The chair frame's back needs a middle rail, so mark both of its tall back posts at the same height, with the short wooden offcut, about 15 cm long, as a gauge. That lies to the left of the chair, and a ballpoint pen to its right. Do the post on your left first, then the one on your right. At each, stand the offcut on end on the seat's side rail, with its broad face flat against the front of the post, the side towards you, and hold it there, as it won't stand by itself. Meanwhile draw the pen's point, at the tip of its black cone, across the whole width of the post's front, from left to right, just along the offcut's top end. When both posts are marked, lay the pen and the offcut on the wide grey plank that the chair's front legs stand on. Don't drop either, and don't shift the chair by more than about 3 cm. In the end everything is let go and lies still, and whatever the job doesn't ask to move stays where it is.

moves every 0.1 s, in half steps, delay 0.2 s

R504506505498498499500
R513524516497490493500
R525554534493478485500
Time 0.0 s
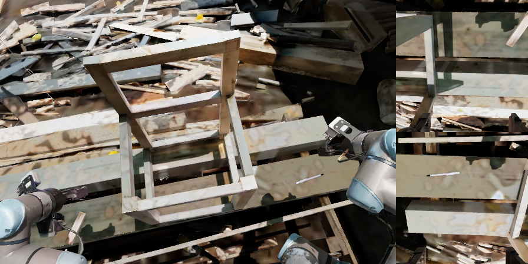C557 R593707354491588547401499483088 L375702322493586551401501484087

R539592556487464476500
R549632576481450467500
R554672591477436460500
R551710599473422455500
R541744599469410449500
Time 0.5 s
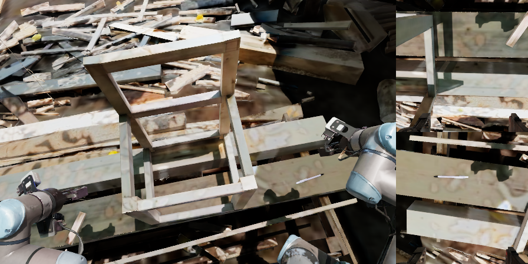C557 R597716360493591542405506471088 L375702322493586551401501484087

R526698574474428460500
R515716566473422459500
R501730554469416457500
R491756545466406454500
R488706531472424463500
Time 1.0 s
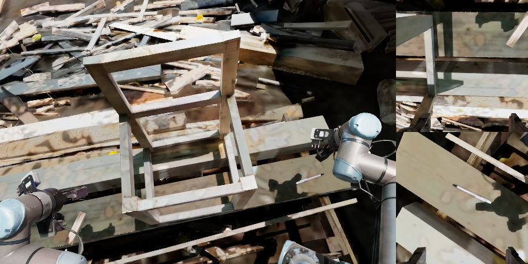C557 R603748373501596527427519434088 L375702322493586551401501484087

R481712516470420462500
R474710502467418463500
R469714488466414462500
R466708476466416462500
R467686467468422466500
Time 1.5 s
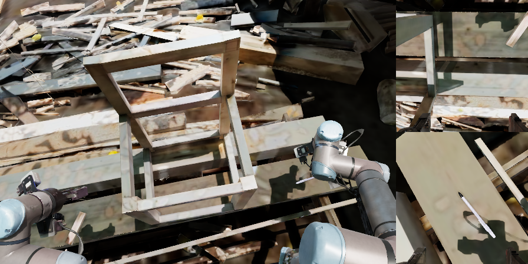C557 R602781377512598514466517408088 L375702322493586551401501484087

R471652465473434472500
R479610471480452479500
R486570478486468488500
R492540487493482493500
R496522492495490497500
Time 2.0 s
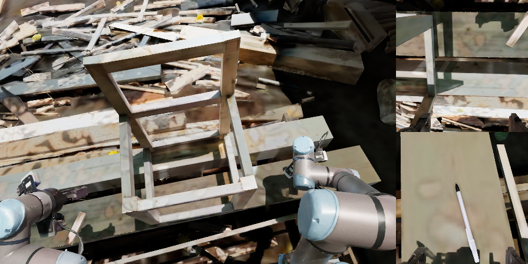C557 R597807373525597506505505400088 L375702322493586551401501484087

R498510496
R498506499
hold
hold
hold
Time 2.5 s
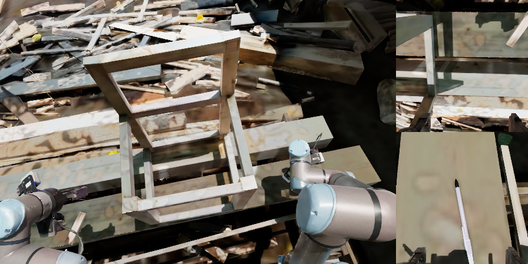C557 R597810372527596505511502401088 L375702322493586551401501484087

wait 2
L495508507499500502500
L485528521493502507500
L465564546484506513500
L441608571472512519500
L411656589460516523500
L380706595448522525500
L398674573457518519500
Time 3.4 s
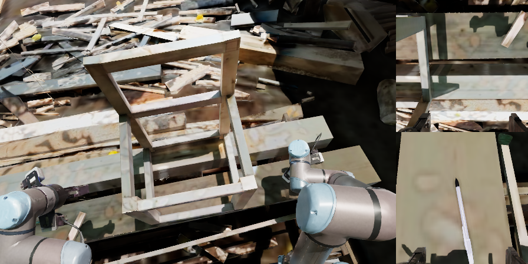C557 R597811372527596505511502401088 L372709327490588546401496487087

L377708561451520517500
L357740541445524513500
L381696527455520508500
L362732506451522505500
L397674497463516501500
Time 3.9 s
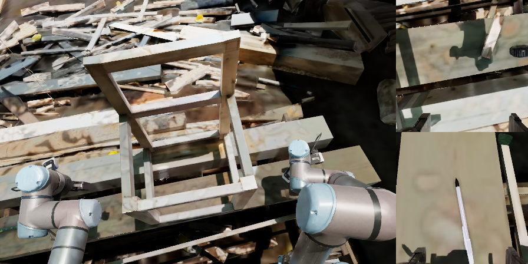C557 R597811372527596505511502401088 L354738338484596525401483500087

L381708475458520497500
L372732452453522494500
L397692455461518493500
L395706437461520490500
L403698425463520486500
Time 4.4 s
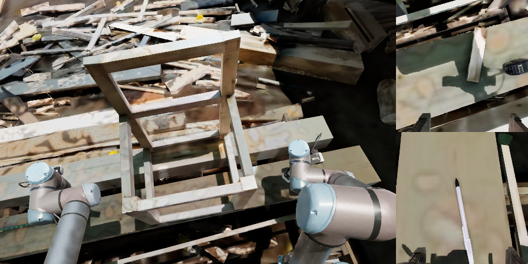C557 R597811372527596505511502401088 L336769337484599504402484514087

L414686421466518486500
L433652429473514486500
L456606448482510490500
L477564467489506495500
L488534482495504497500
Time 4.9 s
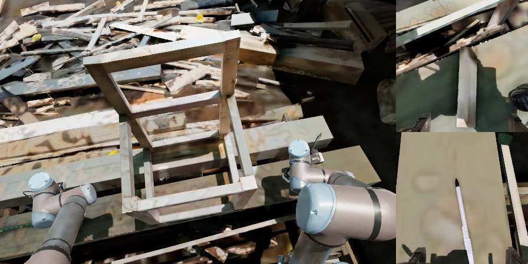C557 R597811372527596505511502401088 L322796327490599487403493525087

L494518491
L498508496
L500506497
L501504498
hold
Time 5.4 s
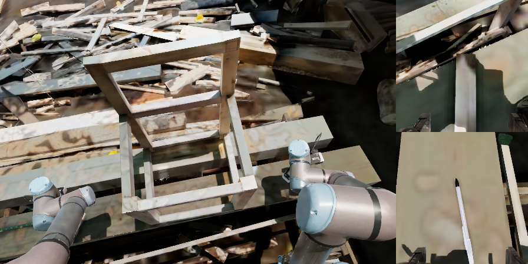C557 R597811372527596505511502401088 L320802324492598484404496527087

hold
R507508500502498494500 L499510492494500501500
R516516501504494488500 L495518482491498503500
R522524503504492481500 L493526475488498504500
R525532503504490476500 L492530470485498504500
R528534502506488475500 L493534468482500505500
R528536502507488473500 L491534467482500505500
R529536503507488473500 L491534467482500505500
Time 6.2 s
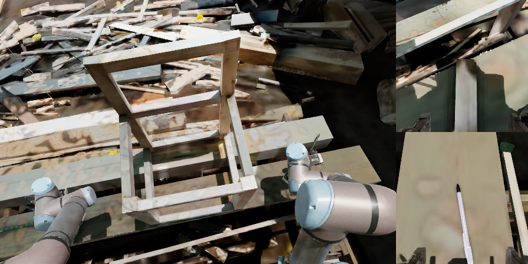C557 R599813372533594507514503401088 L319805322491597480404496527087

R528534502507488473500 L491534467482500505500
R523528502503490478500 L493526475488500504500
R520526502504490481500 L493526475488500504500
R520524502503492482500 L493524478488500504500
R520524502503492482500 L494524477488498504500
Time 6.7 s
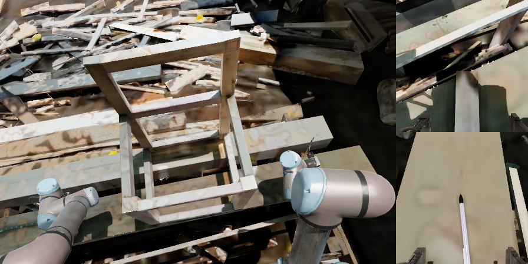C557 R603818373545589512520503402088 L318810317488595471404496527087

R516520501502494487500 L495518482491498503500
R513518502502494487500 L497516483491498503500
R513518502501494488500 L496516485492500501500
R512518504502494490500 L496516485492500501500
R512518504502494490500 L496516485493500503500
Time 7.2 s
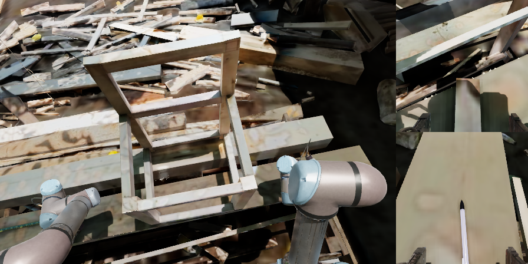C557 R606821373551584515524503403088 L317813314487593466404496527087

R510516502502496490500 L495514487493500503500
R510516502501496491500 L495514487493500503500
R509514501501496491500 L496512488493500503500
R509514501500496493500 L498512489493500503500
R508512503502496494500 L497510491493500503500
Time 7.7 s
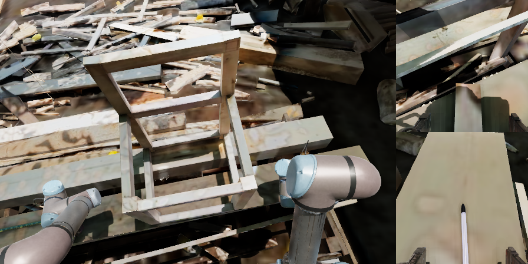C557 R608823374555581517526503404088 L316815312486592463404496527087

R506512502502498494500 L497510491
R504508501 L497508493
R504508501 L499506494
R504508501 L499506494
R503508502500498497500 L499506494497500500500
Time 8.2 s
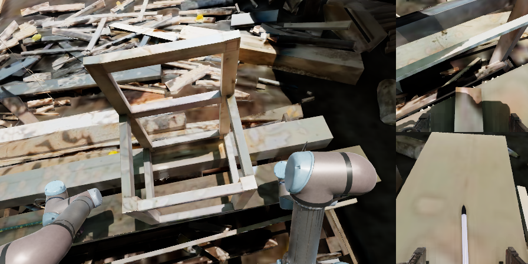C557 R609825374558579519528503404088 L316817311485591460404496527087

R503508502 L499506494
R505508503 L497506493496500502500
R505506503501498496500 L497506493
R505506503 L497506493
R506506502 L497506493496500502500
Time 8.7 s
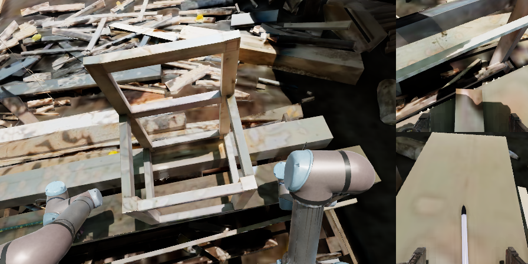C557 R610826374559579519528502404088 L316817310485590459404496527087

R505508503501498496500 L499506494
R505508503 L499506494
R505508503 L499506494496500499500
R503506502 L499506494
R502504501 L498504496
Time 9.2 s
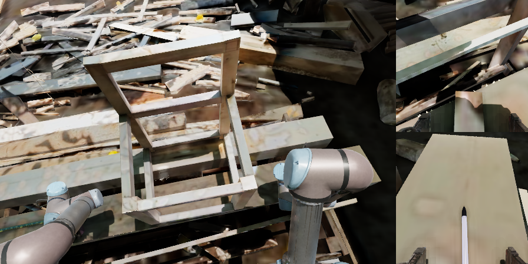C557 R610827374560578520529502404088 L315818309484589458404496527087

hold
hold
hold
hold
hold
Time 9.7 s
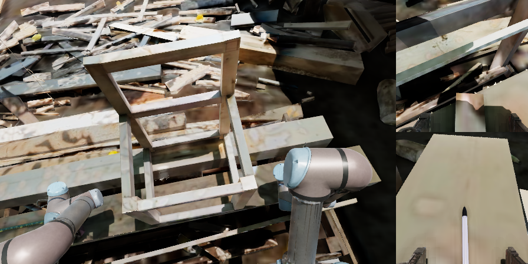C557 R611827375560577520529502404088 L315819308485589457404497527087

hold
R500500500501500498460 L500500500500500500460
R500500500501500498460 L500500500500500500460
R500500500501500498460 L502500501500500500460
hold
R500500500500500500460 L502500501500500500460
R500500500500500500460 L502500501500500500460
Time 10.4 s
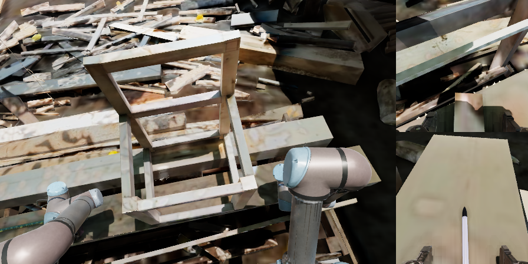C557 R611827375561577520529502404069 L315819308485589457404496527069

R500500500500500500460 L500500500500500500460
R500500500500500500460 L500500500500500500460
R500500500500500500460 L500500500500500500461
R500500500500500500473 L500500500500500500466
R500500500500500500488 L500500500500500500466
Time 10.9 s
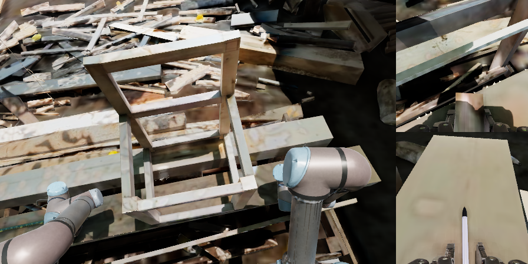C557 R611827375561576521530502404020 L315819308485589457404497527034

R500500500499500502492 L500500500500500500466
R500500500499500502493
R499500502499500502493
hold
hold
hold
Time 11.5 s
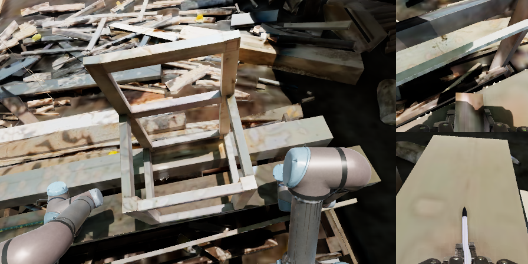C557 R611827375561577520530502404008 L315819308485589457404497527034

hold
R500490500 L500490500
R500480500 L500480500
R500472500 L500470500
R501464498 L499462502
R500462500 L499458502
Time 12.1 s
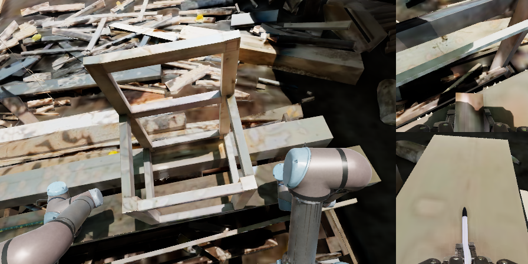C557 R611827375561577520530502404008 L315818308485589456404497527034

R500460500 L499458502
R500468500 L499466502
R498478499 L499476502
R500486497 L499486502
R500492497 L500492500
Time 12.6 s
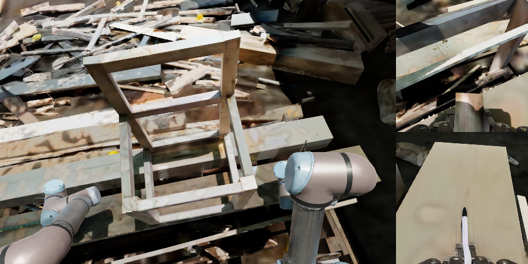C557 R611821375561577520530502404008 L315813308485589456404497527034

R500496497 L500494500
R500498500 L500496500
L500496500
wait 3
L502480528508500506490
L514432600533502516490
L539352700568504528490
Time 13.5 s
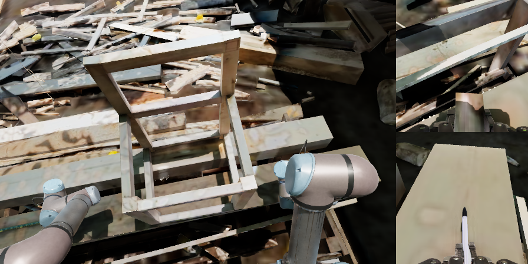C557 R611820375561577520530502404008 L315812308485589457404497527034

L537360689565504526490
L577270761599506530490
L567312701578506520490
L557354649560504515490
L603266689589506513490
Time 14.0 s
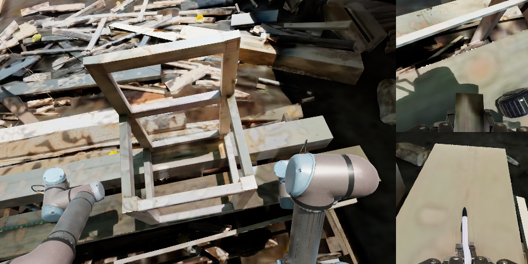C557 R611820375561577520530502404008 L320794332473595483406478525034

L585310644569504509490
L572344614557504506490
L624244640587506502490
L602292605570506500490
L585328584557504498490
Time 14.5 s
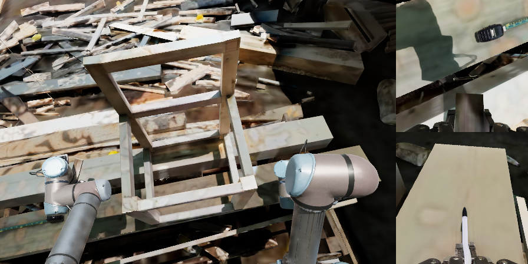C557 R611820375561577520530502404008 L332766357467592520408463516034

L632238587583508492490
L605290563566506492490
L650200558590510482490
L619264536571508486490
L631234518578512479490
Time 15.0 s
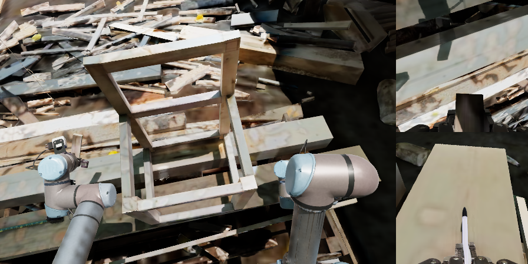C557 R611820375561577520530502404008 L348733371469579554408461504034

L597304504557510484490
L581330496549508485490
L555386494532506488490
L535428495520504492490
L519460497512502496490
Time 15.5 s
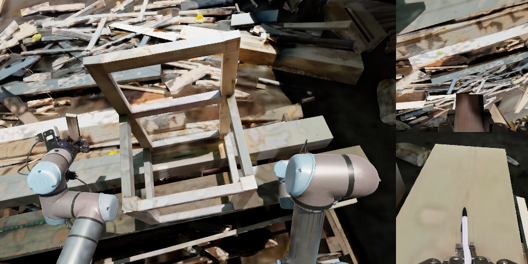C557 R611820375561577520530502404008 L365699374478557579405469497034

L510480500507500497490
L504490501
L502496501
hold
hold
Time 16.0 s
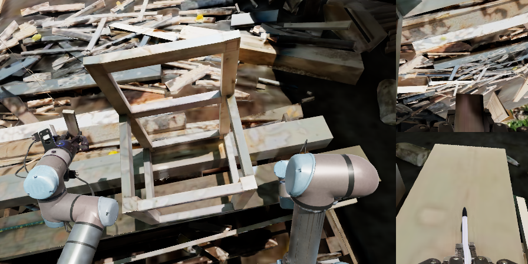C557 R611820375561577520530502404008 L368692374480552583404471495034

hold
L518500513504500498490
L564496542514498488490
L627494574526496477490
L686494593538496463490
L715492594541496455490
L697494574537496457490
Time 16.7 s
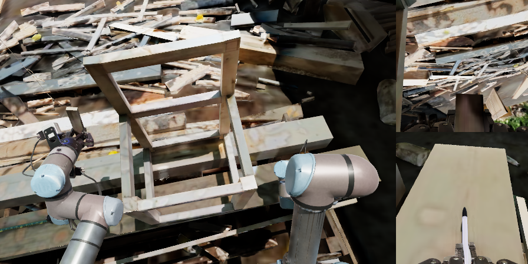C557 R611820375561577520530502404008 L375691378482548586403476493034

L644498549527498468490
L591500527517498480490
L549502514508500489490
L524504507503500495490
L510504502
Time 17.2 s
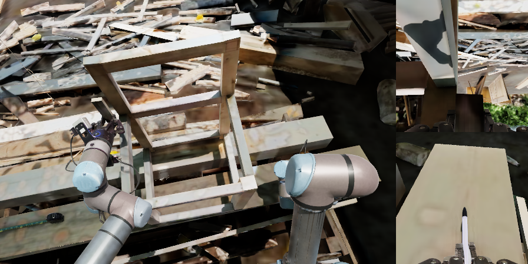C557 R611820375561577520530502404008 L400690388488536593401496489034

L506504502
L502504501
hold
hold
hold
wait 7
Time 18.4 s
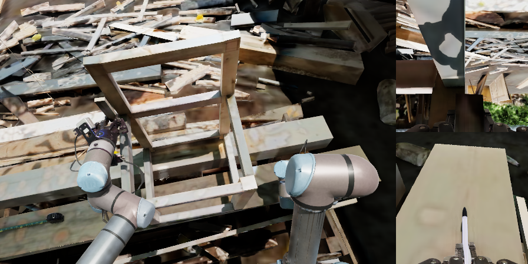C557 R611820375561577520530502404008 L402691389488535593401497489034

R493490510506500502493
R475464536519502511493
R445420576540504523493
R404358621565504540493
R361288654586504558493
R379314628573502549493
R349254633585500564493
R383310594562498548493
